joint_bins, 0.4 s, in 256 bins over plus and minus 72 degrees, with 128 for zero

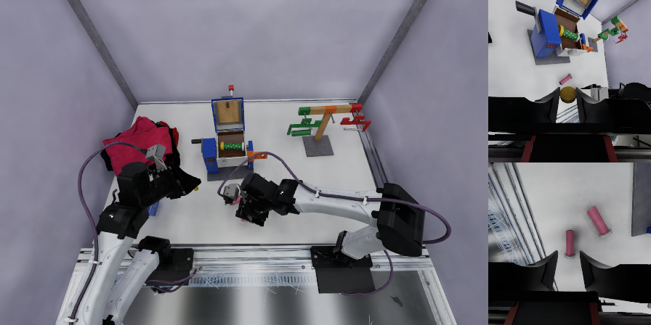R joints 63 86 54 -30 -8 -14, 136 -3 82, 10 49 -87, 98 -20 0, 46. L joints -10 35 39 -35 22 -32, 202 183 218, 72 -52 -46, -16 -77 62, 33. Camera -114 14 860, 51 1 -86, -1 -100 -2

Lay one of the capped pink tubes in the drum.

128 128 128 128 128 128 137 128 128 128 128 128 128 0
